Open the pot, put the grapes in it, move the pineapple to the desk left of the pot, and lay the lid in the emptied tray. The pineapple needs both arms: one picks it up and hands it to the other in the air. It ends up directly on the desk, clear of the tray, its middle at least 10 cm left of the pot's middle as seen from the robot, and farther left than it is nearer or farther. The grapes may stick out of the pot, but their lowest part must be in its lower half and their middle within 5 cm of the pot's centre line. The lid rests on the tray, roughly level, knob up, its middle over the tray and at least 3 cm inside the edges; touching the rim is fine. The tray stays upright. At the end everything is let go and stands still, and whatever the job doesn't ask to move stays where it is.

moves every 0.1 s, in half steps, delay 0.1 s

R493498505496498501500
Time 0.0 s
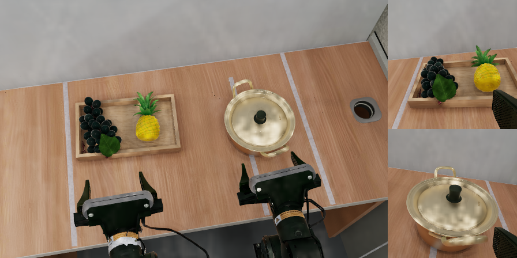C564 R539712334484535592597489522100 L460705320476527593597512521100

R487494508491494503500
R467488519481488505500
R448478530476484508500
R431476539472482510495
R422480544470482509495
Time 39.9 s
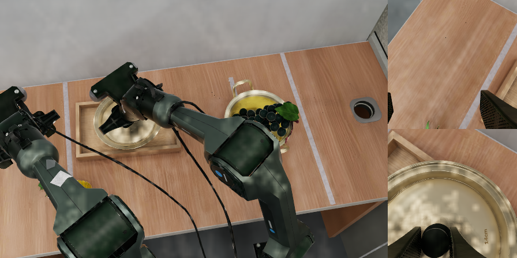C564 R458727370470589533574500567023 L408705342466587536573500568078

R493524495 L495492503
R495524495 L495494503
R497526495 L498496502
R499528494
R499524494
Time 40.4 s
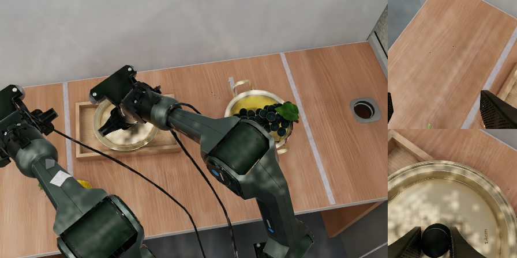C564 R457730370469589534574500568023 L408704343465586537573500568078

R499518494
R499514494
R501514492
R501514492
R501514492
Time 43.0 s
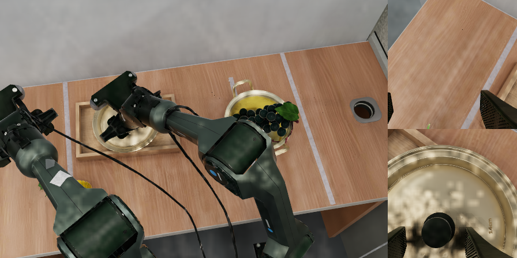C564 R458731368472591531574500568054 L408704343465586537573500569078

R515398480506498503513
R516394478504498503508
R511414484503498505507
R504434487
R499460492
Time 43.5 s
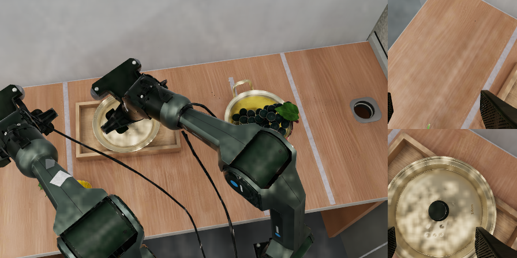C564 R462715364471590532574500567069 L408704343465586537573500569078

R497474495
R494482499
R492484501
R492484501
R492484501
R492486501
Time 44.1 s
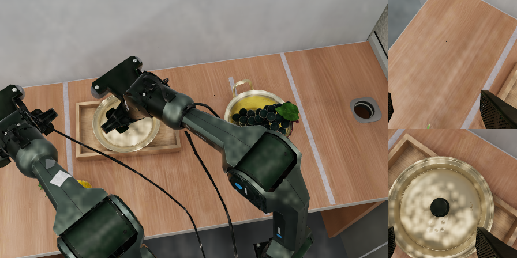C564 R463713364471590532574500567069 L408704343465586537573500569078

R492488501
R494494501
R496496501
hold
hold
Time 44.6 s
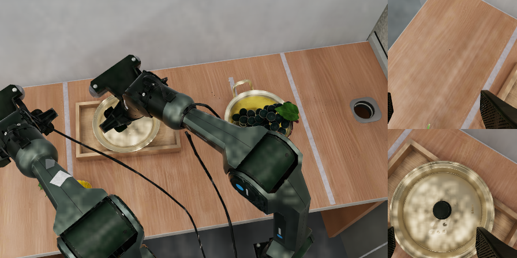C564 R462712364470590533573500568069 L408704343465586537573500569078

hold
hold
hold
hold
hold
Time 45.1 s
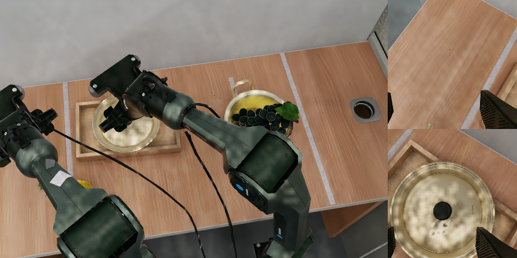C564 R462711364470589533573500568069 L408704343465586537573500569078

hold
hold
hold
hold
hold
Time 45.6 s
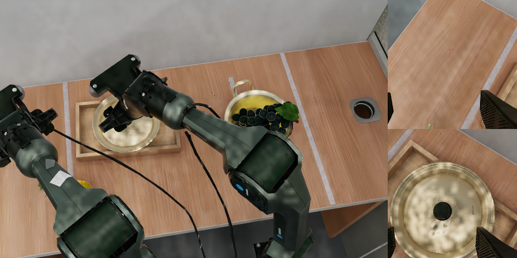C564 R462711364470589533573500568069 L408704343465586537573500569078

done
